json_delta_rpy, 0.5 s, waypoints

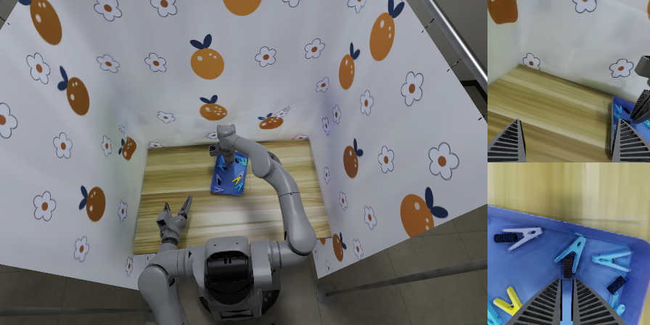R 582 0 38, 1 1 -100, 100 -1 1, 13. L 345 253 153, 92 -3 -40, 11 -95 31, 119. Camera -146 -44 1385, 48 -3 -88, -8 -100 -1

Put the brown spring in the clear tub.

{"right": {"position": {"x": -0.4, "y": -1.8, "z": -17.6}, "rotation": {"roll": -0.2, "pitch": 0.6, "yaw": 0.6}, "grip": 0.12}}
